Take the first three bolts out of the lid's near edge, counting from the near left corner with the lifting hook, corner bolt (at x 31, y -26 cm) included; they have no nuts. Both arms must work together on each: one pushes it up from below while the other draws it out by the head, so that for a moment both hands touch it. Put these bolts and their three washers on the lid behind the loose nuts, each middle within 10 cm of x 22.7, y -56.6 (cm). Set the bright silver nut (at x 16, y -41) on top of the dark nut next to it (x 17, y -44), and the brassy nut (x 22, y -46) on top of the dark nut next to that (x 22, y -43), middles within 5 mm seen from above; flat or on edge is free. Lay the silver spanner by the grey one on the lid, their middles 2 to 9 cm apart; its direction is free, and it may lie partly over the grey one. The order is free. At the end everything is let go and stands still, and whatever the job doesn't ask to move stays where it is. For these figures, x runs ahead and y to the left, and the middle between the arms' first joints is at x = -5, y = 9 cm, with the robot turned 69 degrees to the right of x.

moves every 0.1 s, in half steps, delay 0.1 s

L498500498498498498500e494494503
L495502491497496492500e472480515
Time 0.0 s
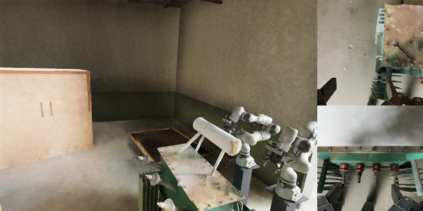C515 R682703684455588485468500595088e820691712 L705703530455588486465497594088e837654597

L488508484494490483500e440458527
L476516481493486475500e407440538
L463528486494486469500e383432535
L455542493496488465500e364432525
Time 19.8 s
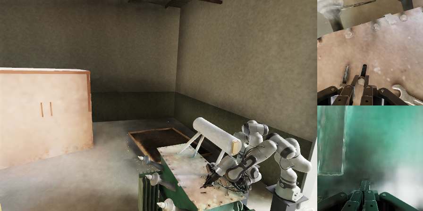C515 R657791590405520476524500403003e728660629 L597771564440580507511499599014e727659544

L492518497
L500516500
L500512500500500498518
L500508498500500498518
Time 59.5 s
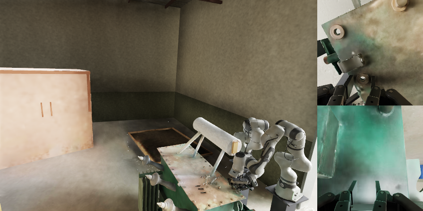C515 R675792586414535462540500409036e732652635 L665776568501600510401500511035e755634563

L502504500500500500495
L500502500500500500467
L498502500500500500470
L500502500500500500474
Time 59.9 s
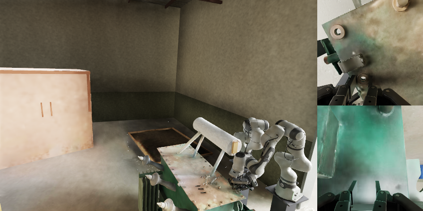C515 R675792586414535462540500409036e732652635 L666776568501600510401500511024e756634563

L500502500500500500477
L500502500500500500477
L500502500500500500477
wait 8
L500488500
L500472500
L472446499
L446432500
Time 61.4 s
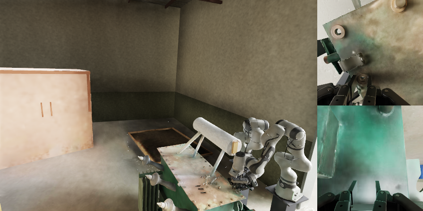C515 R675792586414535462541500409036e732652635 L664771568500600510401499511024e755635563

L409450500
L394478498
L380498496
L380498494
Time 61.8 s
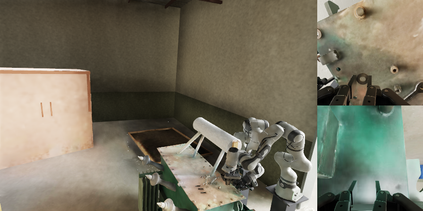C515 R675792586414535462541500409036e732652635 L643765568500599511401499512024e747640558

L386492495
L390494495
L400504494
L408510493
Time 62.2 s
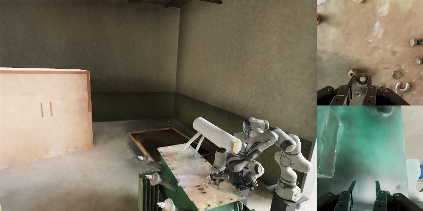C515 R675792586414535462541500409036e732652635 L621765567500599511401499512023e731652551

L430520496
L446526498
L472532497
L488532497
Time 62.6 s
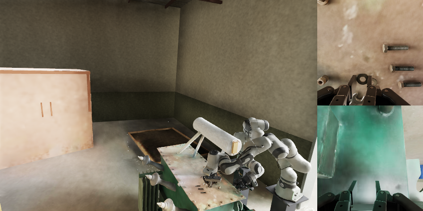C515 R675792586414535462541500409036e732652635 L609772567501599511401500512023e721662550

L498520498
L498510498
L500504500
hold
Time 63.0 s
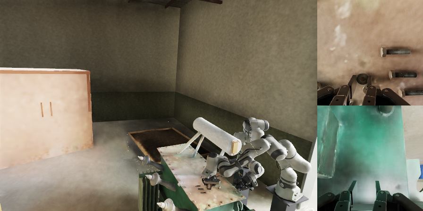C515 R675792586414535462541500409036e732652635 L609775567501599511401500512023e719665550

L498498498498500500514
L498496498498500500514
L498496498498500500514
L502498500498500500506
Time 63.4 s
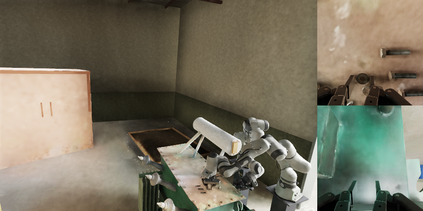C515 R675792586414535462541500409036e732652635 L609776567501599510401500512038e719665550

hold
hold
hold
hold
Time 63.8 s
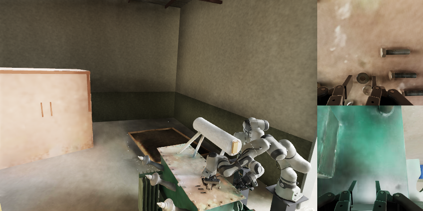C515 R675792586414535462541500409036e732652635 L609775567501600509401500512038e720664551

L500486500
L500474500
L525452493
L548444487
L584460473
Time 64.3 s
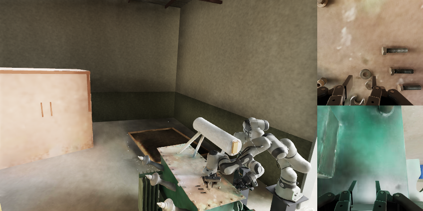C515 R675792586414535462541500409036e732652635 L613767565501600509401500511038e725659551

L600484467
L610506468
L608504468
L606498470504500500500
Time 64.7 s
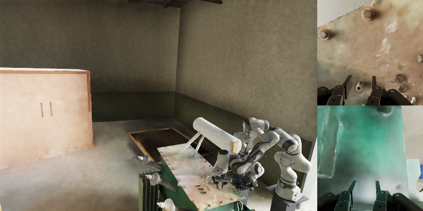C515 R675792586414535462541500409036e732652635 L634766558502600509401501511038e739645552

L606496470
L600500469
L596500471
L585500478
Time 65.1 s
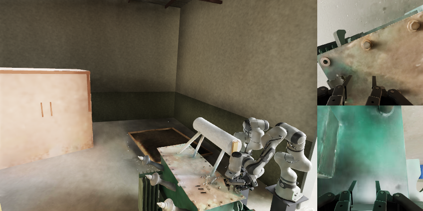C515 R675792586414535462541500409036e732652635 L656765550502599510401501511038e753636557

L577500479
L564502483
L554506484
L537512490
